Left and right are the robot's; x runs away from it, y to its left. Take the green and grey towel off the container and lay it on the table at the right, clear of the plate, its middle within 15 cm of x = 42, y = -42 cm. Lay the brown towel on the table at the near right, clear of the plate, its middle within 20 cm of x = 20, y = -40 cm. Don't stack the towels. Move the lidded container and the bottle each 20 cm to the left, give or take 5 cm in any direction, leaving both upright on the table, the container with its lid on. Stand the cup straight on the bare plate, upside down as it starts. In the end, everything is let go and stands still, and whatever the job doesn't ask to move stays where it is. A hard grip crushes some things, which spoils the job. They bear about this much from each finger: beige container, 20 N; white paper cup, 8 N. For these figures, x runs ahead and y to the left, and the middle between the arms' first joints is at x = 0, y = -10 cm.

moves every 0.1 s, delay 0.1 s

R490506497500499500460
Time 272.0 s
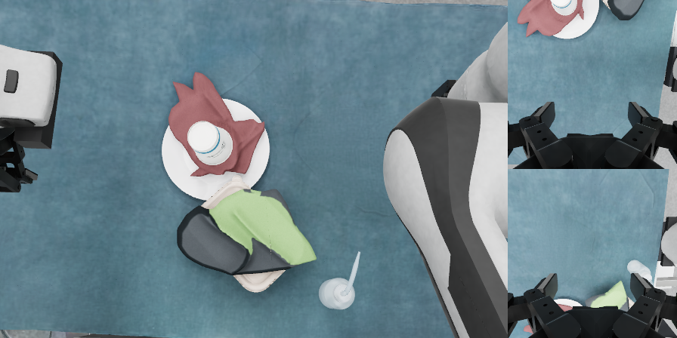C576 R555656292501600496498496400085e552567177 L429651299498600502495502400085e428568179

R480512495500499500460
R470517492501499500460
R470518492501498500467
R473516492501498500476
R472516493501499501485
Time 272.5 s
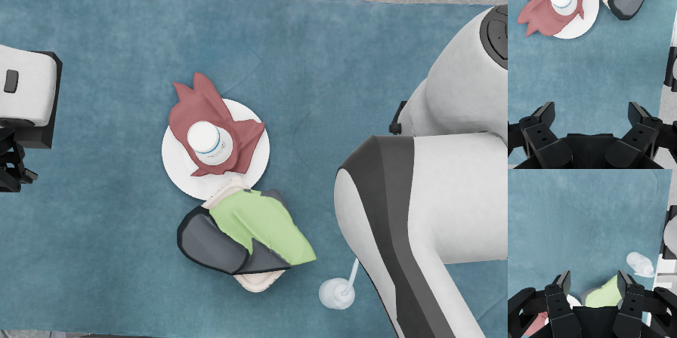C576 R543662289501600496501496400051e553568176 L429651299498600502495502400085e428568179

R470517493501499501493
R470518492
R471518492501498500500
R470518493
R470518493501499500500
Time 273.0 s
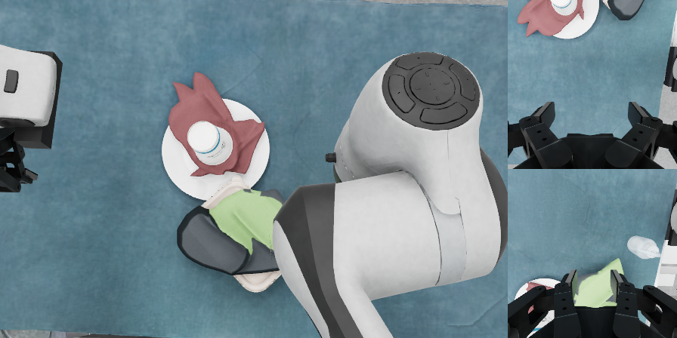C576 R528671285501600497504497400040e555568177 L429651299498600502495502400085e428568179

R470518493501498500500
R470518493
R471518492500499501500
R470518493500498500500
R470518493
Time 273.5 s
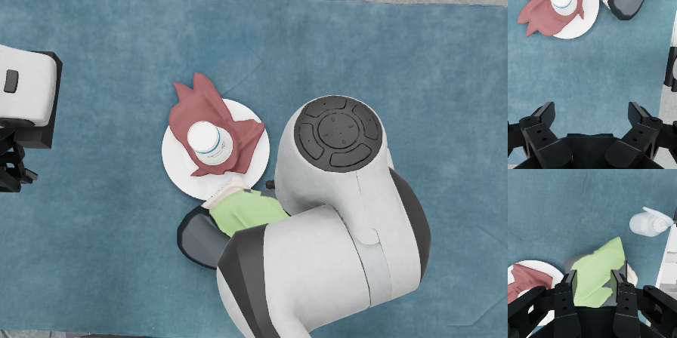C576 R513680281501600499507499400040e554565183 L429651299498600502495502400085e428568179

R470517493501499500500
R471519493501498501500
R474518493
R477517494500499500500
R482512497
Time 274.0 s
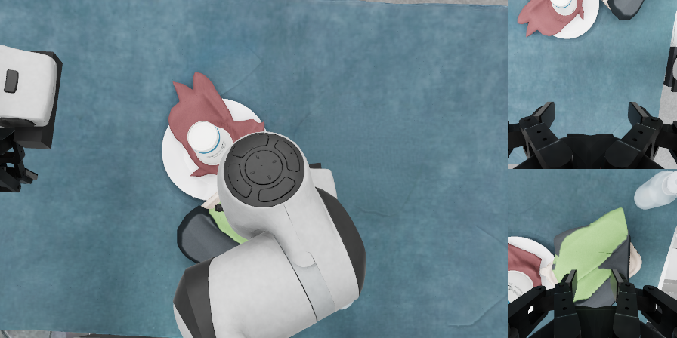C576 R499690278501600500510500401040e551562193 L429651299498600502495502400085e428568179

R490512499
R497513499
R499513500
R499511501
R498509501
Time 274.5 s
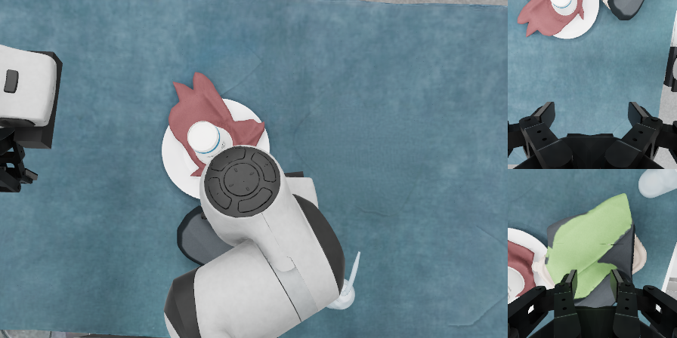C576 R495696277501600500511500401040e547561200 L429651299498600502495502400085e428568179

R499508500
R499507500
R499508500
R499507501
R500504500
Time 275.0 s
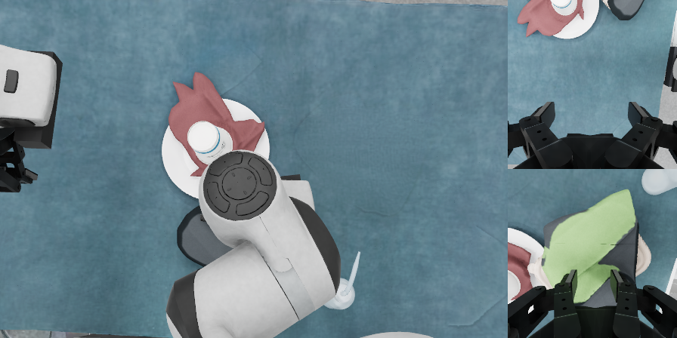C576 R494699277501600500511500401040e546560204 L429651299498600502495502400085e428568179

hold
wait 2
R500503500
R500506501
R500505501
R500506501
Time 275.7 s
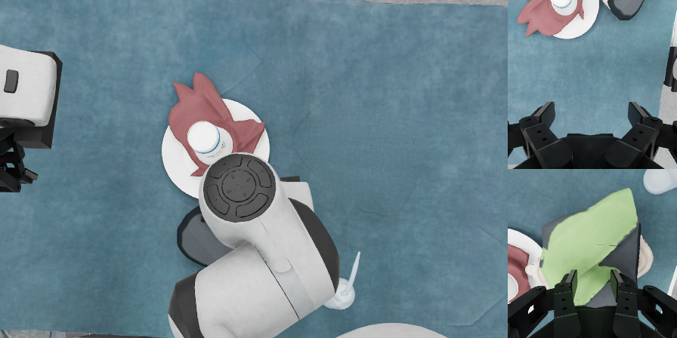C576 R495701277501600500511500401040e545560206 L429651299498600502495502400085e428568179

R500506501
R500506501
R500506501
R500506501
R500505501
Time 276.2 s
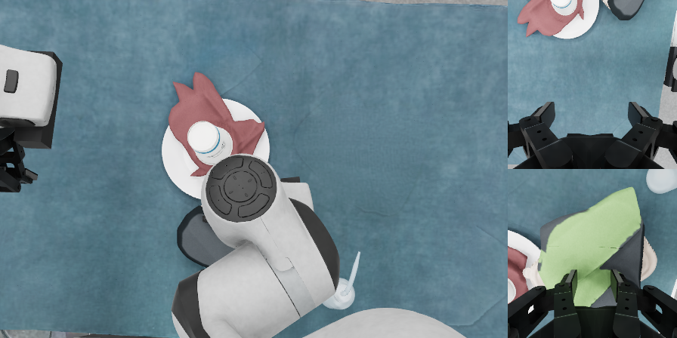C576 R495703277501600500511500401040e544560209 L429651299498600502495502400085e428568179

R500506501
R500506501
R499506500
R500507500
R500508500
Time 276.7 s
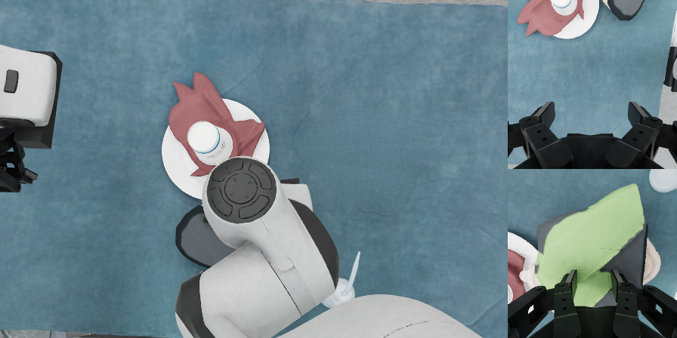C576 R495706277501600500511500401040e543560212 L429651299498600502495502400085e428568179

R500500500
R500500500
hold
hold
R500501500500500500460
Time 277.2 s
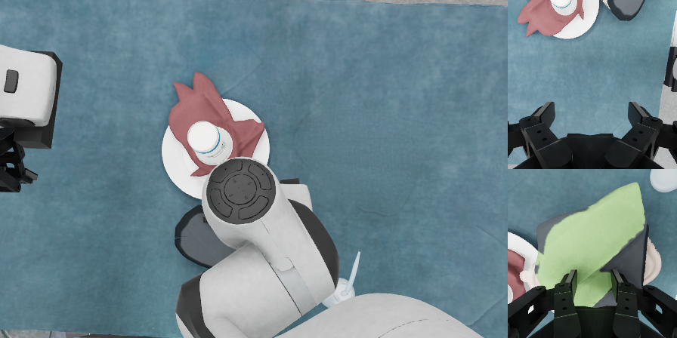C576 R495706277501600500511500401040e543560212 L429651299498600502495502400085e428568179

R500501500500500500460
R500500499500500500463
R501500497499500500472
R502500495499500499481
R502501496498500499489
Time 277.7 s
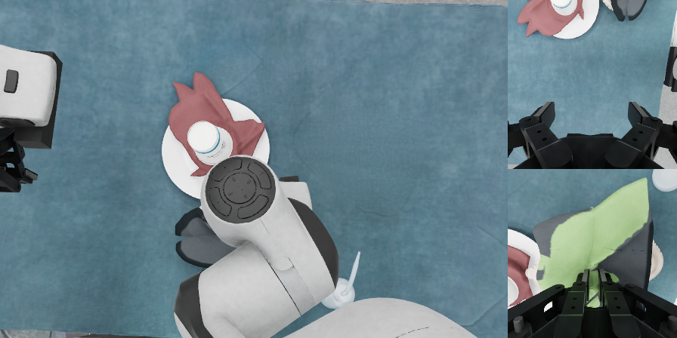C576 R494704278501600501511501401011e543560211 L429651299498600502495502400085e428568179

R502499496499500499490
R502498497499500500490
R502488497
R501478498
R500459499
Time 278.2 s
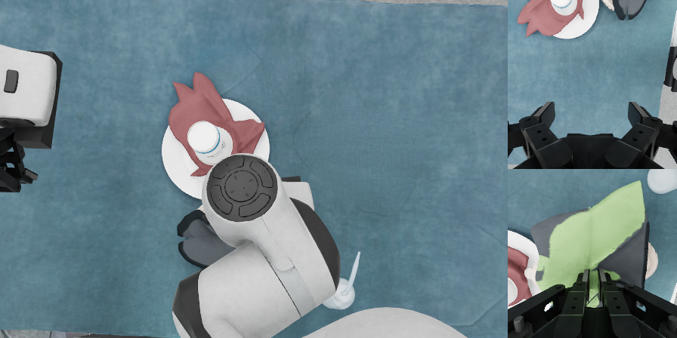C576 R495702277501600500510500401010e545560206 L429651299498600502495502400085e428568179

R499450499
R500446499
R500449498
R500472498
R500492499
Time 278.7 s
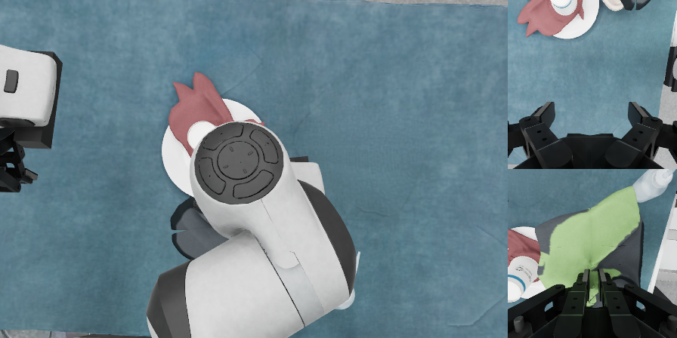C576 R495677277501600501510501401010e553564186 L429651299498600502495502400085e428568179

R500505500
R499501501
R499498501
hold
hold
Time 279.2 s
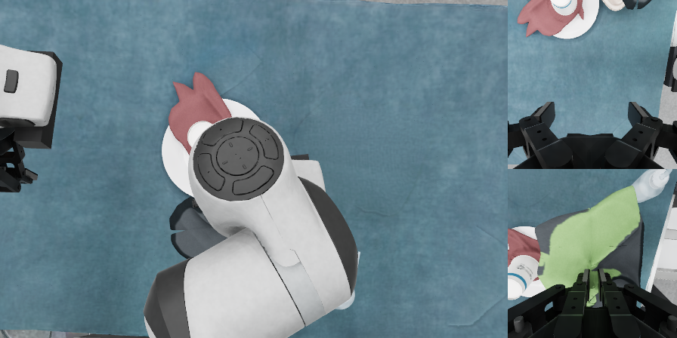C576 R495677277501600500510500401010e553564186 L429651299498600502495502400085e428568179

hold
R508498511
R516496522
R521497531
R519499530
R518499529
R519499530
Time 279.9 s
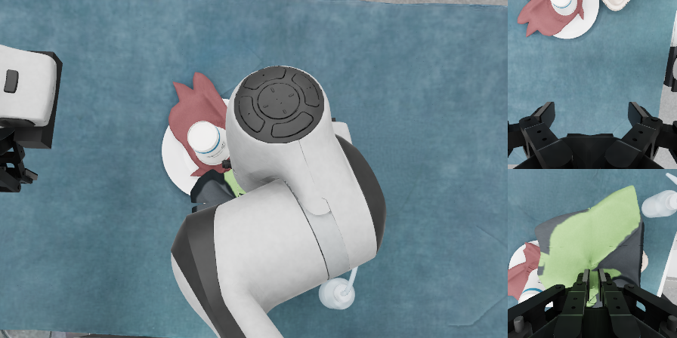C576 R504675289501600500510500401010e551562191 L429651299498600502495502400085e428568179

R520500530
R519502531
R511502518
R511503518
R514504522
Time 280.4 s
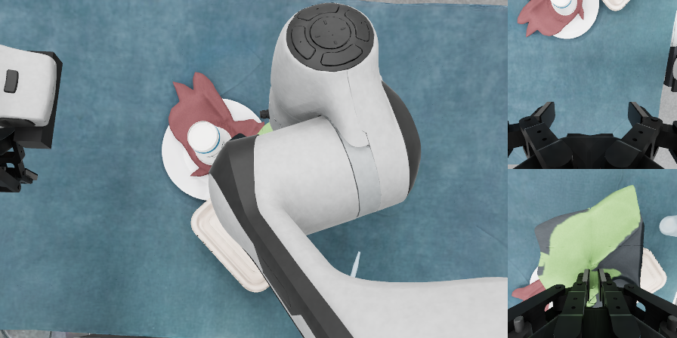C576 R513675302501600500510500401010e549560201 L429651299498600502495502400085e428568179

R521505533
R513505521
R509506518
R512507520
R521511531
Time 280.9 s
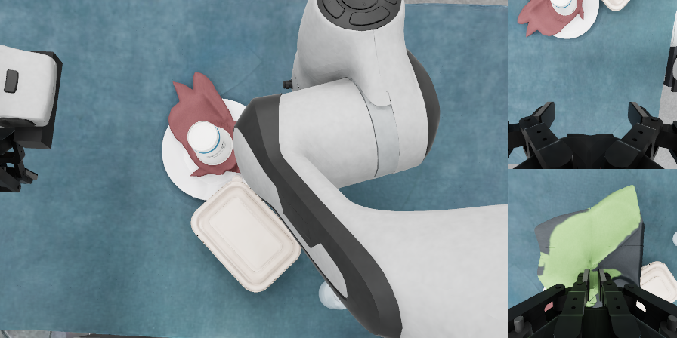C576 R520677313501600500510500401010e549560210 L429651299498600502495502400085e428568179

R514509521
R509509518 L506504502500500499490
R511511519501499500490 L512508504501500499490
R519517529 L516512506501500499494
R513513519 L510508504
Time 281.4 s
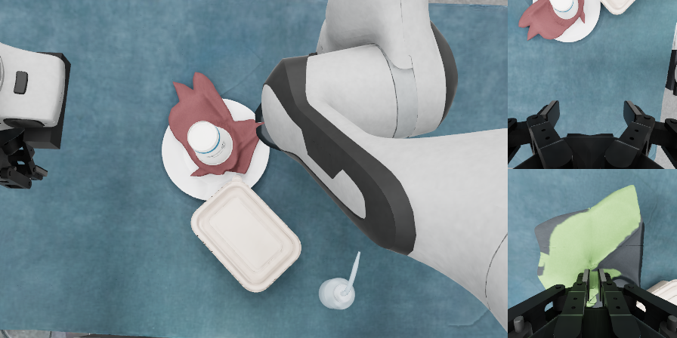C576 R529683324501600500511500401010e549560222 L432653300499600503495503400075e428567180

R509511517 L514509506500499498500
R511512519 L521513508501499497500
R519520527 L528520510501500497500
R512515519 L516513507
R511511514 L515510507501499498500
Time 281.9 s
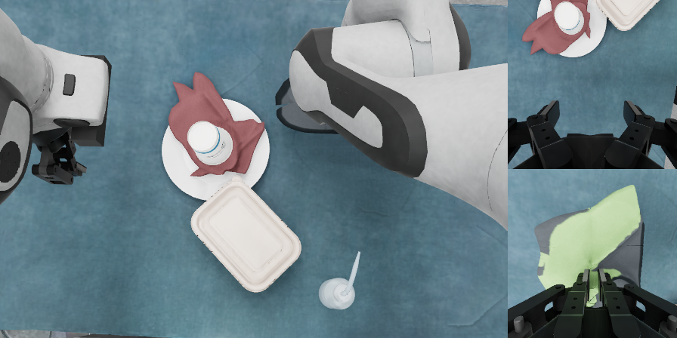C576 R537691335501600500511500401010e551563236 L441660303502600504496504400075e428565185

R516511513 L520513508
R526520519 L529521510501500497500
R516516514 L518514507
R514512508 L514510507501499498500
R520512504 L519512507502499498500
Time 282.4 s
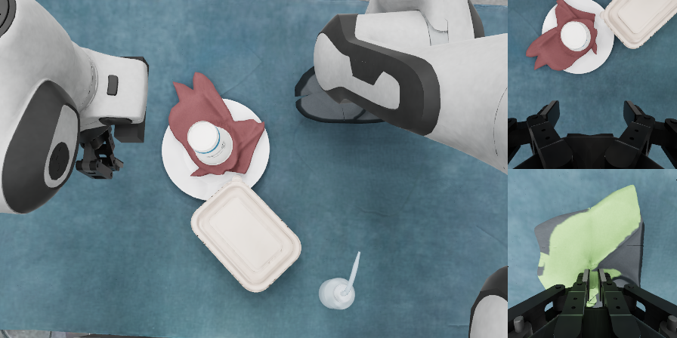C576 R546697341501600500511500401010e553566245 L451666307506600506497506400075e428562193

R533519506 L529520510502500497500
R520515505 L518514506
R514513505 L515511507
R517515503 L520512508501499498500
R531524504 L529520510501499497500
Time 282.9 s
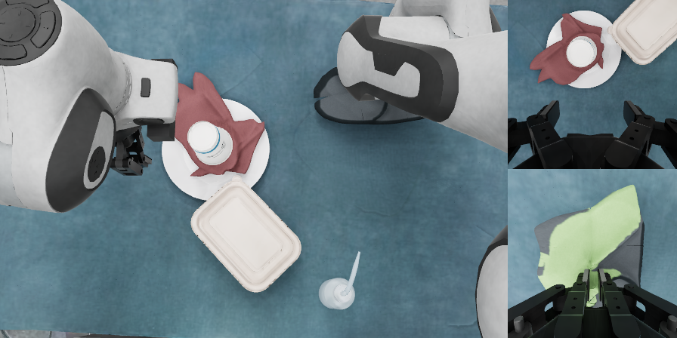C576 R557704343501600500511500401010e556569250 L461673310509599508498508400075e429561200

R520518504 L518514507
R511512504 L515511508501500498500
R510510503 L519512508501500497500
R517516502 L523518508
R515515503 L517514507501499498500
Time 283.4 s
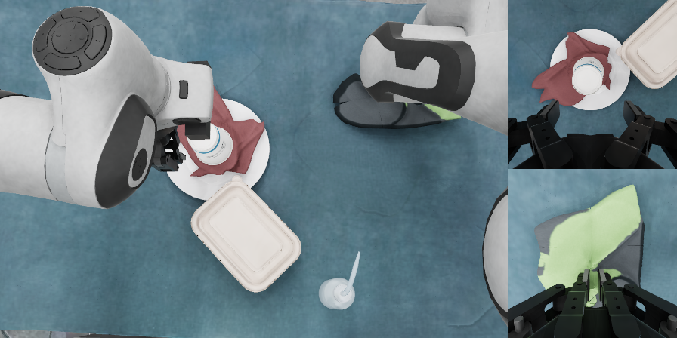C576 R567712344501600500511500401010e559572255 L471681313513599509498510400075e431560211

R504506503500499500536 L509510505
R499500502500499500536 L505511501
R499500501500500500534 L504513501
R500501499500500500526 L504509503
R500501499500500500518 L504507502
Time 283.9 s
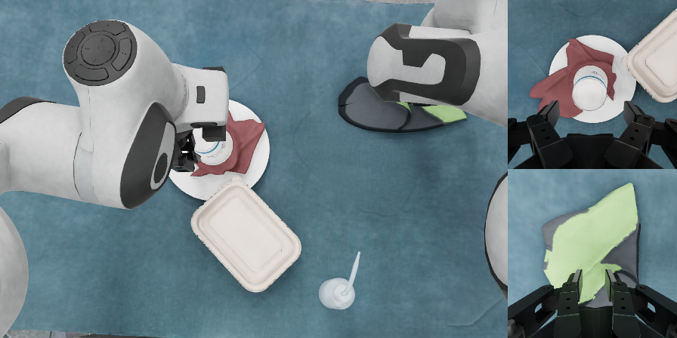C576 R570715344501600500512500401032e560574258 L475687315514598510499511401075e434560218

R500501499500500500510 L504507502
L504508502
L504507502
L503505502
L502502501
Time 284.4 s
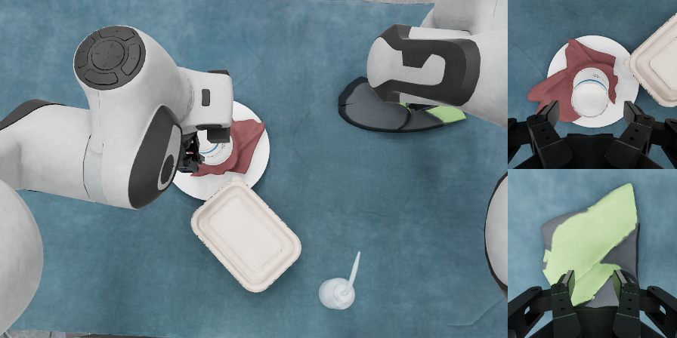C576 R570715344501600500512500401046e560574258 L476690316514598510499511401075e435560222

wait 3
L502503501
L502506502
L502508502
L502507502
L502506502
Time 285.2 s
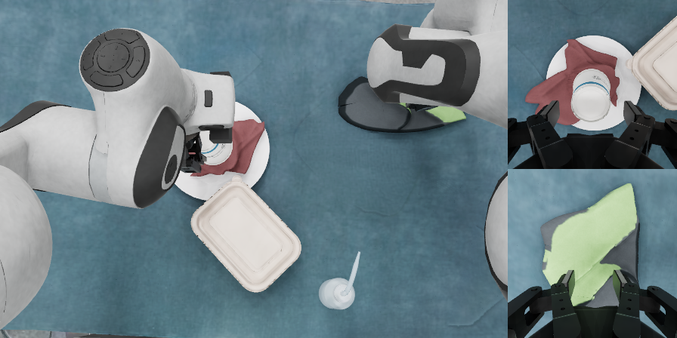C576 R570715344501600500512500401046e560574258 L477693316514598510500511401075e435560225

L502506502
L501507502499500500481
L501507502499500500481
L501506502500500500485
L501507501500500500495
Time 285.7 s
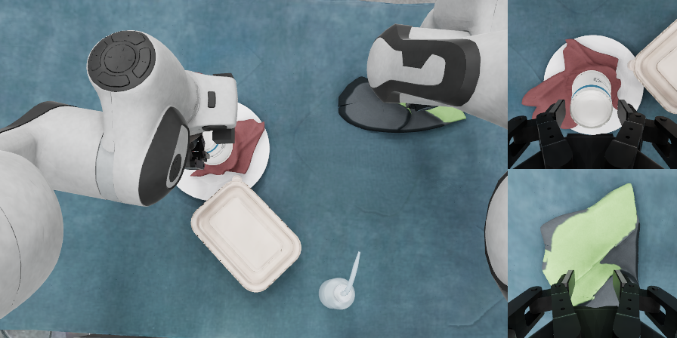C576 R570715344501600500512500401046e560574258 L477696317514599510500510400058e436561229

L501507500
L501507501
L502506502
L502507501
L501506501
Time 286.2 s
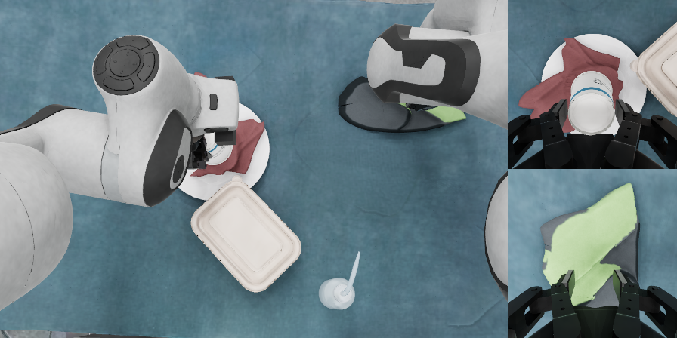C576 R570715344501600500512500401046e560574258 L478699317514599509500510400056e437562232

L501505501
L501505501
L501506501
L501506501
L501505502
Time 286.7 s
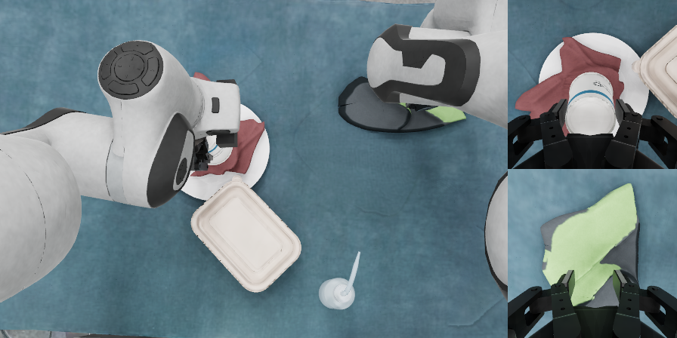C576 R570715344501600500512500401046e560574258 L478702317514599509500510400056e438562235

L501504501
L501505501
L501505501
L501505501
L501505501
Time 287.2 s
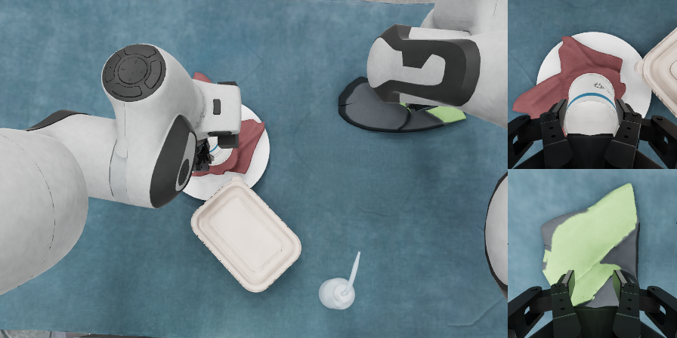C576 R570715344501600500512500401046e560574258 L478704318514599509500510400056e438563237

L500500500
hold
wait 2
L500495500
L500490500
L500479500
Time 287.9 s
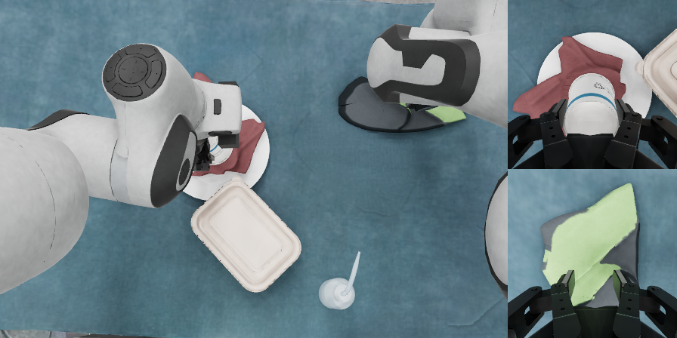C576 R570715344501600500512500401046e560574258 L479703318514599510500510400056e438563236

L499471499
L499480499
L498494500
L499506500
L499503501
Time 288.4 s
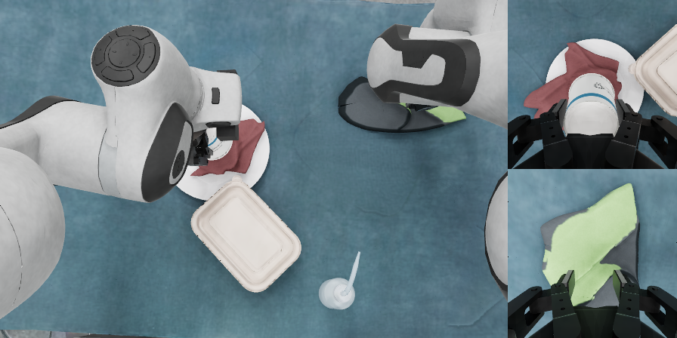C576 R570715344501600500512500401046e560574258 L479695317514599509499509400056e436561228

hold
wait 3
R499485500 L488500498
R499470500 L477500497499500502500
R488466496499504499494 L467500494498500503500
R478475492498507498494 L466500494498500503500
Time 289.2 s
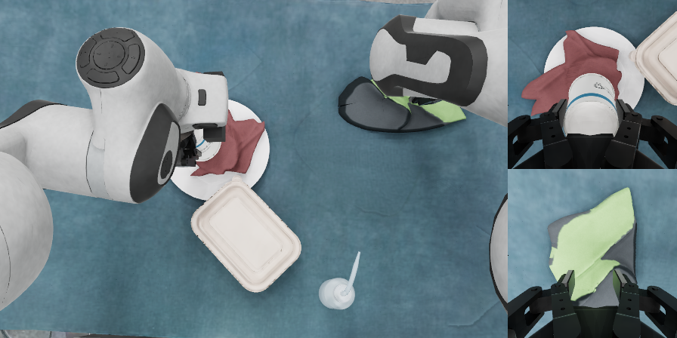C576 R569707345501600501510500401046e559571254 L472696317512599509500509400056e435561227

R474489491498506497494 L472500495
R474495491499508497500 L472500495499500502500
R473497490499510496500 L473500495498501502500
R467499489498510496500 L469500494498501503500
R477499493499506497500 L480499497
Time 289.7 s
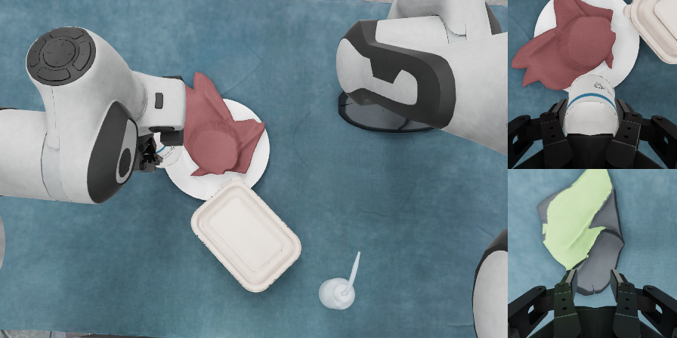C576 R555703341506600497495498400040e554568249 L456696314508600505499506400056e432560223

R481498494499506497500 L481499496499500502500
R478499491499509496500 L477500495
R464499488498510496500 L466500494498500502500
R475498493499506498500 L479500496
R483498494499506497500 L483499497499500502500
